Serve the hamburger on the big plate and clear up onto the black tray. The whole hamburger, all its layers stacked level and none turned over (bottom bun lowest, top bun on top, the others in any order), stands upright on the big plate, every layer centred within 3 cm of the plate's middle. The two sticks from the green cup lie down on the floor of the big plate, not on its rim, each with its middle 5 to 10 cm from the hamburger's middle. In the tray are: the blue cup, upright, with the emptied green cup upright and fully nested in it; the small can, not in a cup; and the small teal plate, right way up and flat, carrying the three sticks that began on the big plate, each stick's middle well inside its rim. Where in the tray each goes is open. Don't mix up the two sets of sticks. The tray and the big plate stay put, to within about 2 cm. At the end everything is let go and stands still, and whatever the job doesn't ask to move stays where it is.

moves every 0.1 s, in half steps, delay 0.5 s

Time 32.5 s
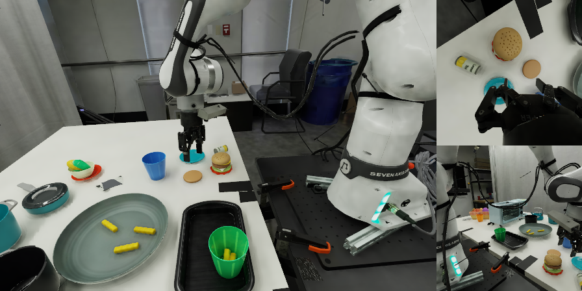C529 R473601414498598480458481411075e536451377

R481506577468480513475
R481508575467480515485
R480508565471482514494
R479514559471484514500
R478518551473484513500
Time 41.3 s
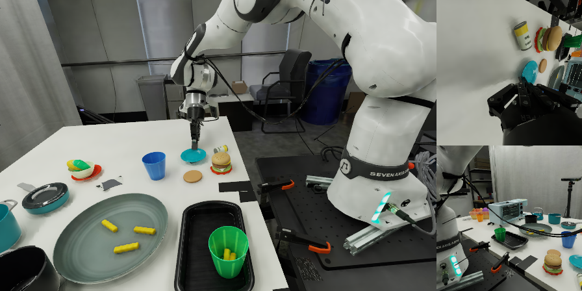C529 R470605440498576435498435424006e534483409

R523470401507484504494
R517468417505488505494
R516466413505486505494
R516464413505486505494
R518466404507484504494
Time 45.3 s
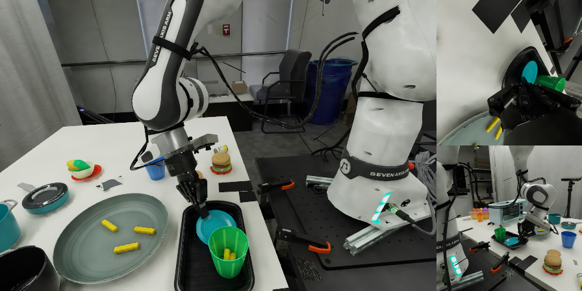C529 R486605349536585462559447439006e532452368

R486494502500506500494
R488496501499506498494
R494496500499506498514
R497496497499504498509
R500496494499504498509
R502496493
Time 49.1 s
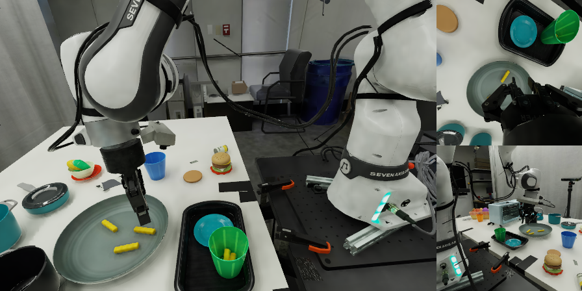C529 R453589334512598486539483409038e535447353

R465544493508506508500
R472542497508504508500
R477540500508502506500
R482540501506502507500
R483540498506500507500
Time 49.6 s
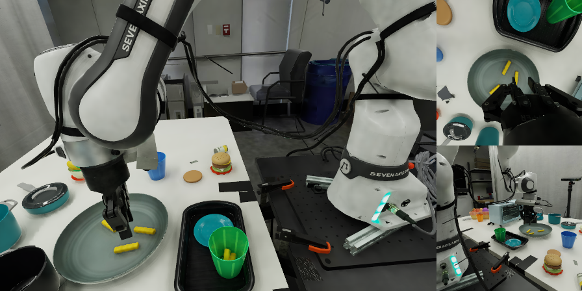C529 R445594330505600495530494405038e530451349

R483542498506500507500
R485536498506500507500
R485530498503500505500
R485524498
R485522500
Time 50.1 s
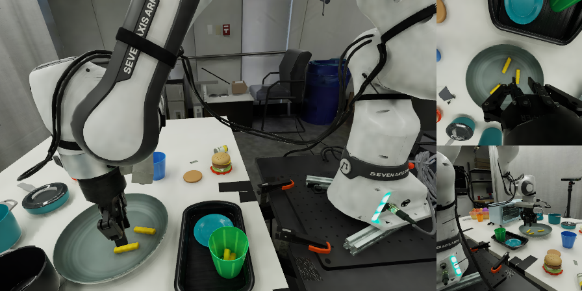C529 R443598330503600498526497404038e527454347

R487520499
R487520499
R491520498
R493514498
R495508497
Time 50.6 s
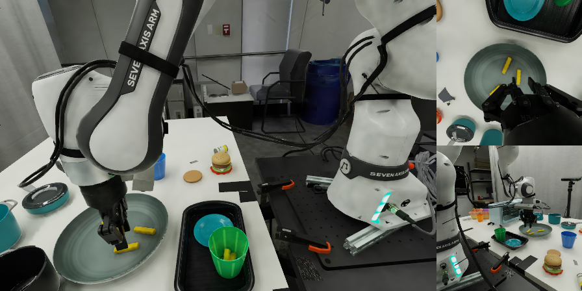C529 R442600330501600499525499403038e526455346

hold
hold
R501496502
R502496501
R504496501
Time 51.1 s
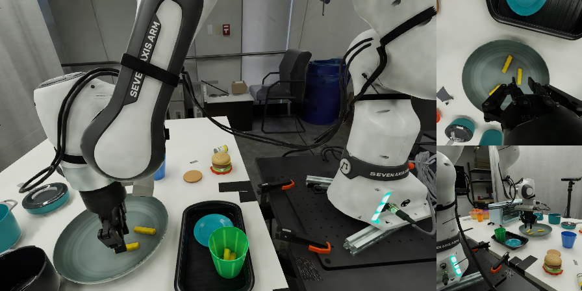C529 R441603329500600500526500403038e524457346

R504496501
R504496501
R504496501
R504496501
R504496501
R507506502
R509514502500502500500
R509518502
R509522502
R504526501
R502526499
R502530499
R499530498
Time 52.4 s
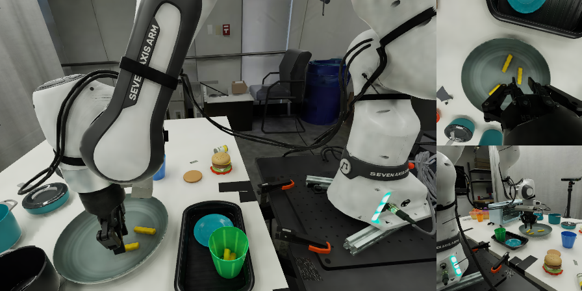C529 R441603329500600500526500403038e524457345

R499528498
R498524499
R498518499
R496514499
R496512499
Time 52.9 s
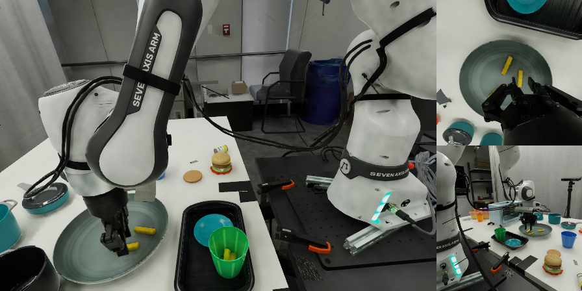C529 R442606330500600500525500403038e523458345

R496510499
R496510499
R496510499
R498508499
R498506499500502500462
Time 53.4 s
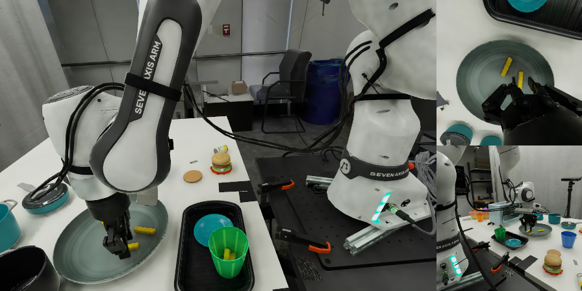C529 R442608330500600500525500403038e522459345

R496502499500502500462
R496500499500500500464
R496498499500500500474
R498498501500500500483
R500500500500500500489
R502500501502500499489
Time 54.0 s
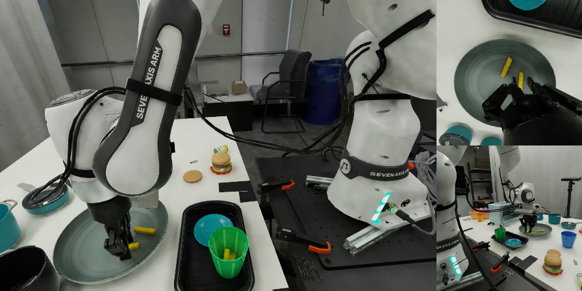C529 R442609330500600500525500403031e521460345

R502500501501500498489
hold
hold
hold
hold
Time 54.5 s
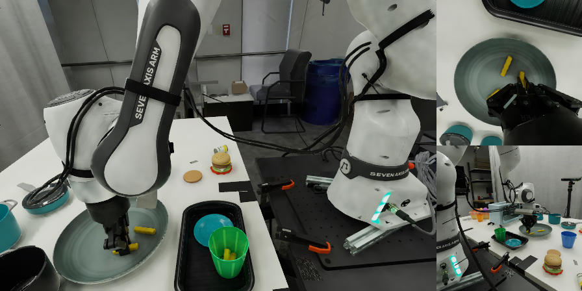C529 R441609330499600500525500403011e521460345

hold
hold
hold
hold
hold
R500478500
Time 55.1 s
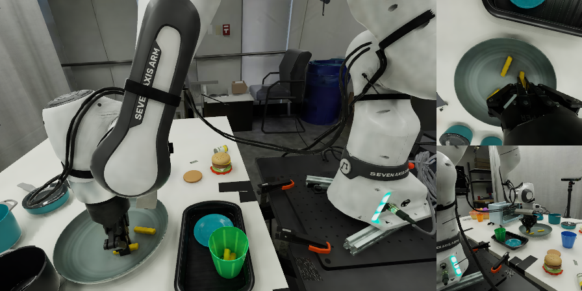C529 R441609330500600500525500403011e521460345

R500456500
R516424504499518502490
R533396508499534502490
R564400514498542501490
R592412519498544501490
R600436519498540501490
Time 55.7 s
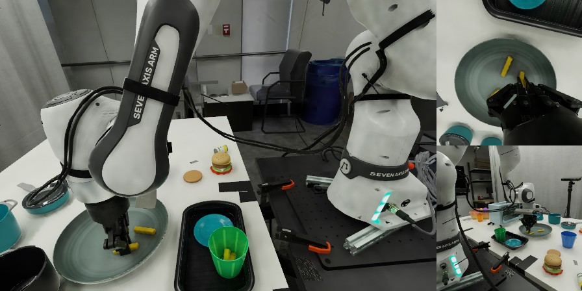C529 R441609330500600501525501403011e522459345

R613458520498538501490
R617474521496536501490
R618480523496536501490
R594484519497528503490
R592484519497528505490
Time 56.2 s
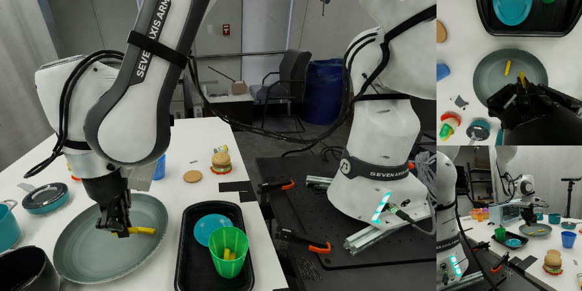C529 R445596332500600502505502400011e530452345

R594484519496530507490
R605486520496534507490
R591486517495528505490
R594490519495530505490
R596494520496534507490
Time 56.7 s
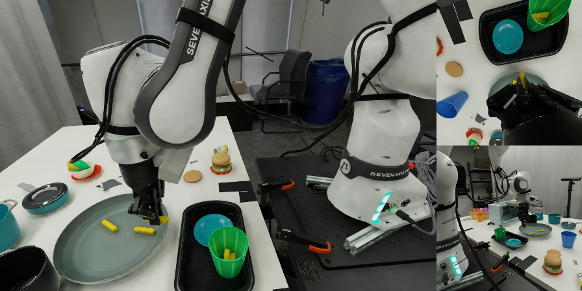C529 R462593336503600502484503401011e540444346

R601498521498536507490
R603516520498540507490
R594526519498542507490
R579530516498538507490
R557536512497532505490
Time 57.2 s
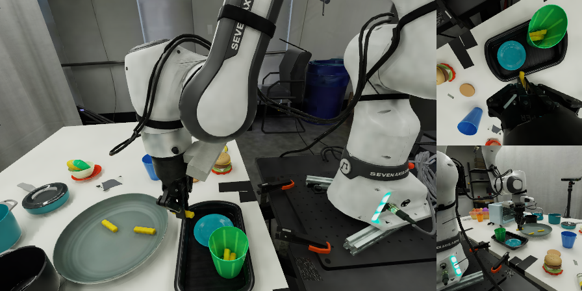C529 R476593340503600502467503406011e548440348

R537536507497526505490
R524538504497522505490
R517538502499518504490
R515536500499516504490
R512528499499512504490
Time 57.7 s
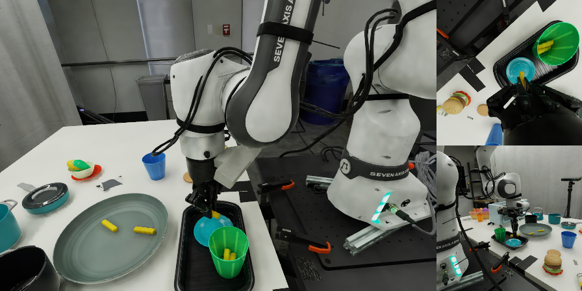C529 R491598344502600502446502416011e552438348

R510522499499508504490
R508520498
R505520497
R505522497
R503516495
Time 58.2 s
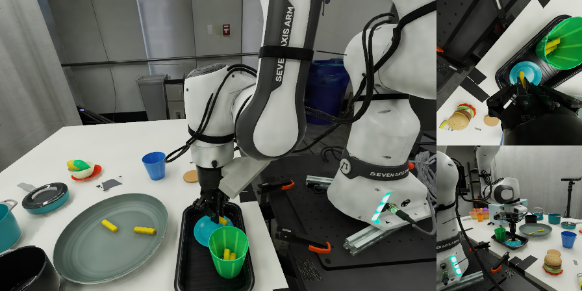C529 R494604345501600501436502423011e547440348

R503512497
R499506498
hold
hold
hold
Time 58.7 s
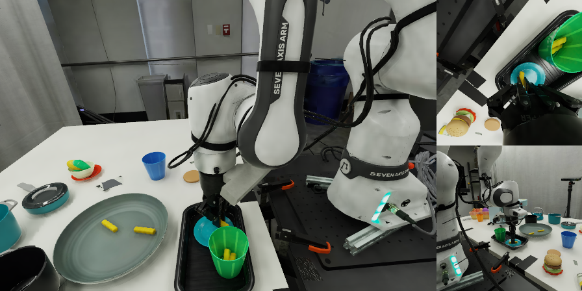C529 R495607345501600501435502424011e544442347

R502500499499502502514
R505502503498500501509
R505500505500498500509
R505500505
R505498503
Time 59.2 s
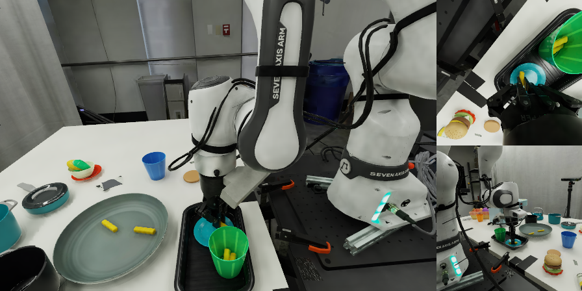C529 R495608345501600501434501425011e542443347

R505498503
R502498501
hold
hold
hold
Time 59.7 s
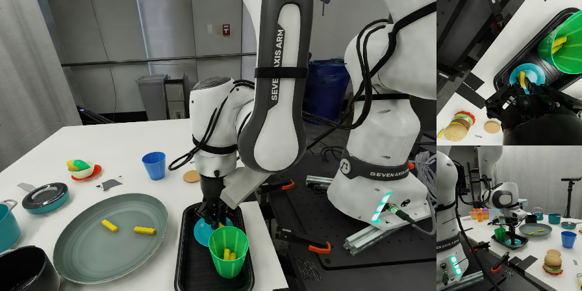C529 R495609345500600500434500425020e542443347

hold
hold
hold
hold
hold
hold
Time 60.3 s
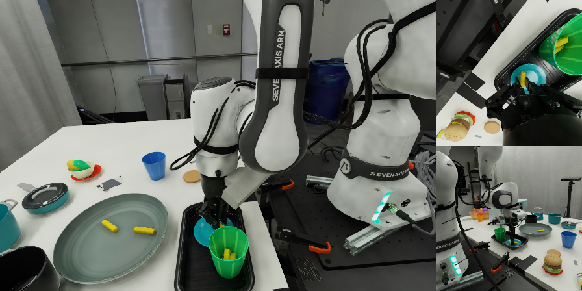C529 R496609345500600501434501425020e542443347

hold
R500478500
R502460499
R487426499499488498500
R476398496499476498500
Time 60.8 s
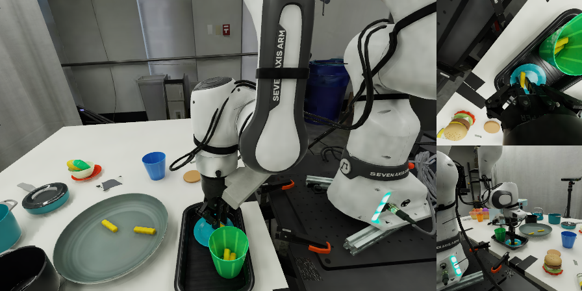C529 R495609345500600501435501424020e542443347

R449408495499470498500
R427430497499470498500
R412460496499470498500
R402488499501472496518
R399506500503474495518
R394516499502474493516
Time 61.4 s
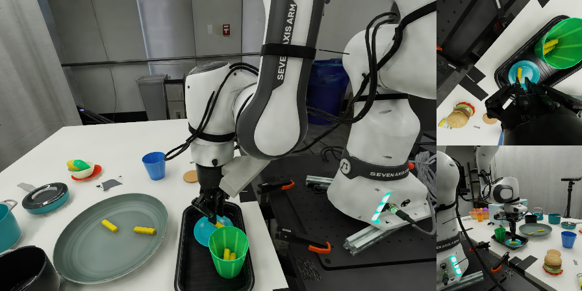C529 R492600345499600501439500421020e549439348

R420524503502482493507
R418526503502482493500
R414526502502480493500
R402522499500478494500
R421520498500482494500
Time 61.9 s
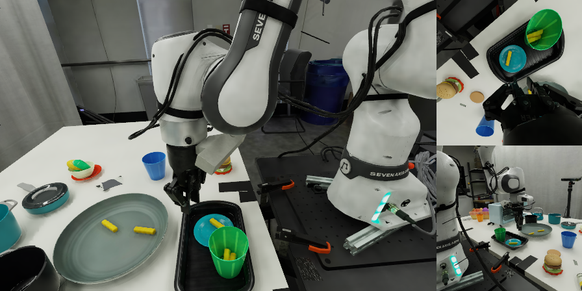C529 R477590343497600500454498411035e554437349

R427532497500482492500
R436542494500482492500
R440548493500480494500
R445548494500482494500
R451544496500484494500
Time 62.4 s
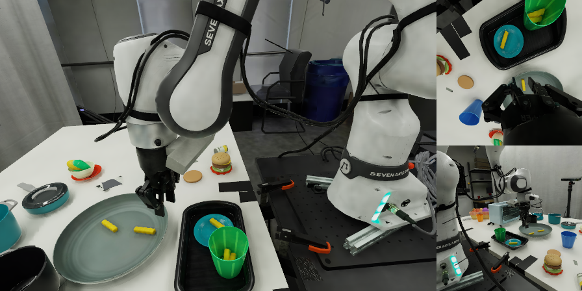C529 R463590343497600501465499406038e545441347

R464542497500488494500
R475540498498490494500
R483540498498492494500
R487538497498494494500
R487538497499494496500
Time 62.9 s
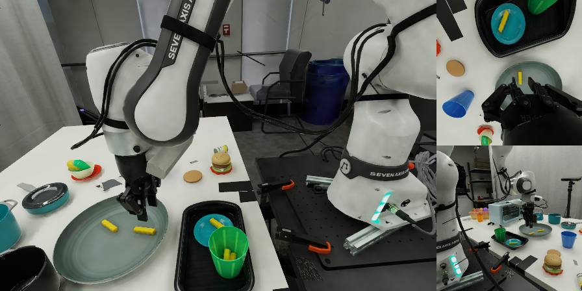C529 R453594342497600501475500403038e537446346

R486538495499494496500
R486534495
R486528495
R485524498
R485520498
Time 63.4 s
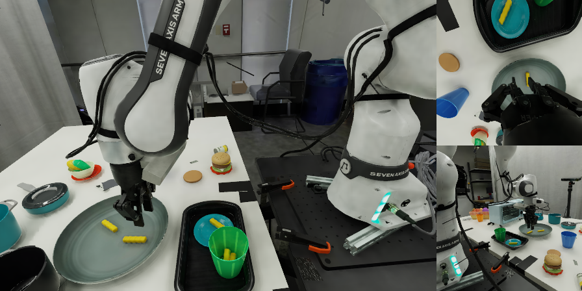C529 R450598343498600501480501402038e532449346

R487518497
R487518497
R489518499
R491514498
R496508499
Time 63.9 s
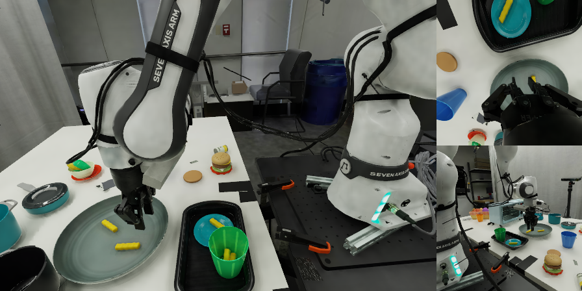C529 R450600342499600501481501402038e530451346

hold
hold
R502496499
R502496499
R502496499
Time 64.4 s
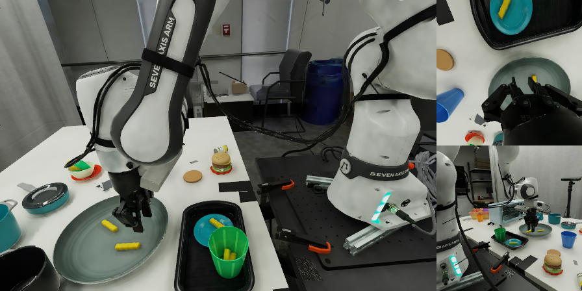C529 R449603342500600500482500402038e528452347

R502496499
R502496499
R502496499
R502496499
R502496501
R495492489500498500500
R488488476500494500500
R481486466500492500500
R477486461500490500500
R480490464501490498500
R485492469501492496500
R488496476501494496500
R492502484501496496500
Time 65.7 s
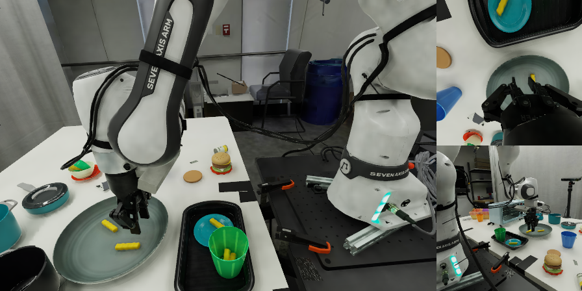C529 R447602341499600500484500401038e528453347

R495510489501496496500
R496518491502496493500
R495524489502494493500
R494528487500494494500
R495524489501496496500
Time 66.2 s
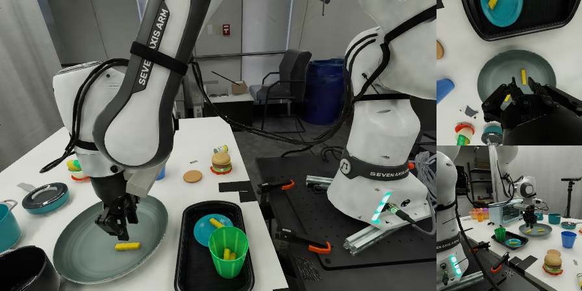C529 R443599334497600500489499401038e528453345

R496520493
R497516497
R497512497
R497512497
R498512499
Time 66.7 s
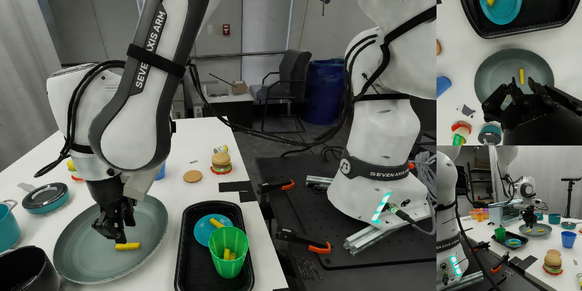C529 R443600333498600500491500400038e527454345

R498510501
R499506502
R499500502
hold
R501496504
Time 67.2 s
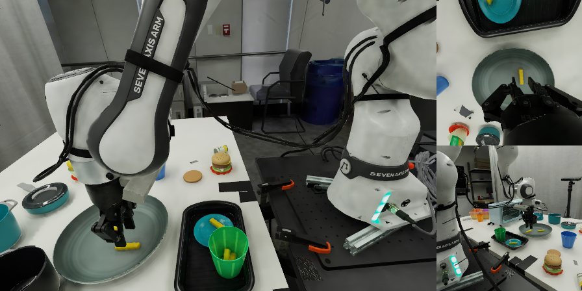C529 R442602332498600500492500400038e526455344

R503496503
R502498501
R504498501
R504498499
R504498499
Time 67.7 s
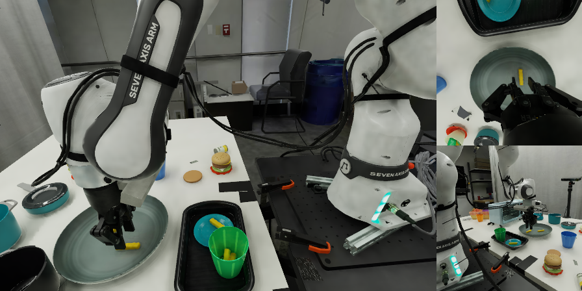C529 R442603332500600500492500400038e525456344

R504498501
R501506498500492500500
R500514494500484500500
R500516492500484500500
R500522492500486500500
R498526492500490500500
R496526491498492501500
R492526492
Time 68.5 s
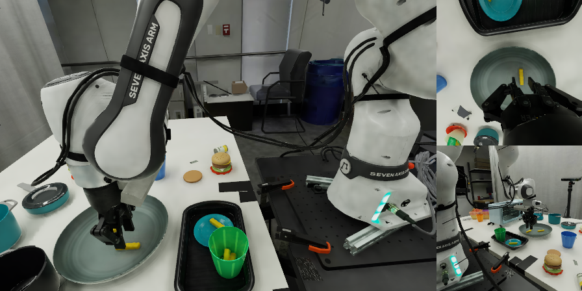C529 R442603332500600501494501400038e525456344

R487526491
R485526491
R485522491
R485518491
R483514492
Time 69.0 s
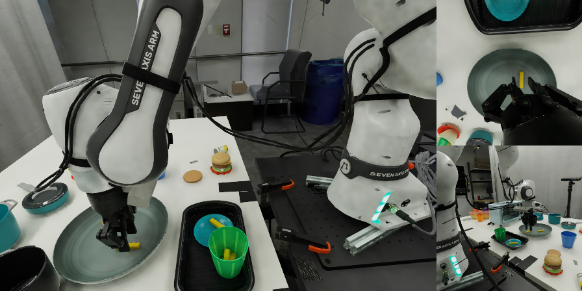C529 R443605332501600501501501400038e524457344

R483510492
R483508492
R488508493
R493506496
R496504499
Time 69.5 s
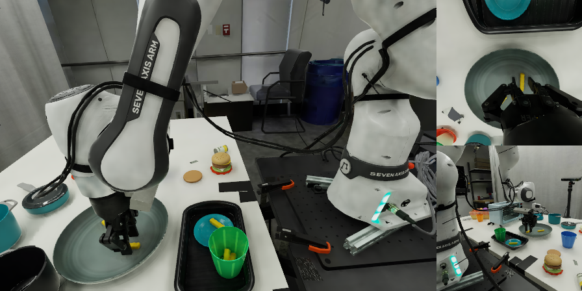C529 R444608332502600501502501400038e522459343

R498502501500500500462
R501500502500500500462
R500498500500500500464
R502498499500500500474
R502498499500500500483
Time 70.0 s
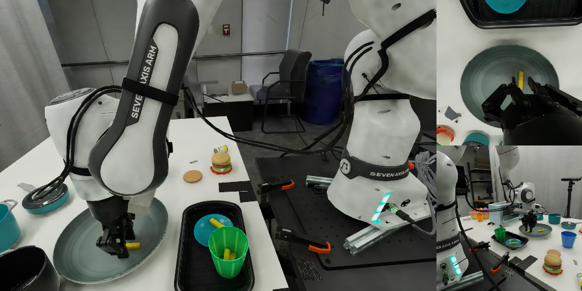C529 R442609331500600500502500400038e521460344

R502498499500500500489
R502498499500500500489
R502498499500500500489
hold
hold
